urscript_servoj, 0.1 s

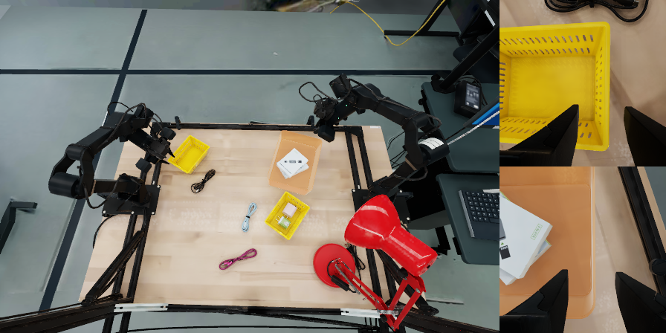R joints -63 94 71 -51 -19 -43, 287 -247 140, 8 41 -91, 96 -28 -4, 29. L joints 80 69 41 -62 26 113, 152 351 101, -9 -43 -90, -84 51 -16, 29. Camera -262 14 928, 42 1 -91, 2 -100 0
servoj([-1.0928, 1.6451, 1.2478, -0.8982, -0.3360, -0.7571]) # right
rq_move(163) # right
servoj([1.3990, 1.2111, 0.7162, -1.0897, 0.4619, 1.9699]) # left
rq_move(161) # left

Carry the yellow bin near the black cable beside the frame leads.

servoj([-1.0536, 1.6925, 1.2942, -0.8558, -0.3275, -0.6851]) # right
rq_move(161) # right
rq_move(159) # left
